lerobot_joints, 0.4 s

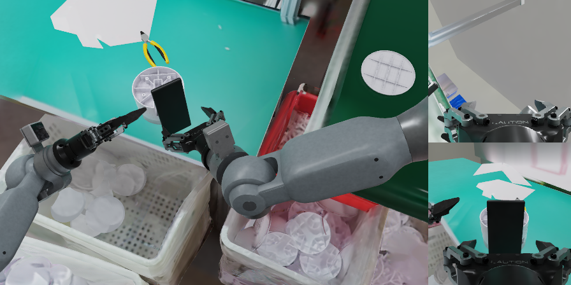R joints -145 -56 88 115 105 14 55, 572 -7 124, 84 26 -47, 29 -96 0, 101. L joints 9 -49 39 -60 -104 27 80, 536 82 233, 7 -89 45, -60 32 74, 100. Camera 109 27 865, 46 -11 -88, -23 -97 0
{"right_j1.pos": -144.7, "right_j2.pos": -56.1, "right_j3.pos": 88.4, "right_j4.pos": 115.1, "right_j5.pos": 104.9, "right_j6.pos": 14.3, "right_j7.pos": 55.5, "right_grip.pos": 100, "left_j1.pos": 9.3, "left_j2.pos": -48.8, "left_j3.pos": 38.9, "left_j4.pos": -60.3, "left_j5.pos": -104.2, "left_j6.pos": 26.5, "left_j7.pos": 80.0, "left_grip.pos": 99}

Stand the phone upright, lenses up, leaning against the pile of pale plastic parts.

{"right_j1.pos": -143.8, "right_j2.pos": -54.5, "right_j3.pos": 87.9, "right_j4.pos": 118.6, "right_j5.pos": 104.1, "right_j6.pos": 14.7, "right_j7.pos": 57.2, "right_grip.pos": 100, "left_j1.pos": 9.3, "left_j2.pos": -48.8, "left_j3.pos": 38.9, "left_j4.pos": -60.3, "left_j5.pos": -104.2, "left_j6.pos": 26.5, "left_j7.pos": 80.0, "left_grip.pos": 100}
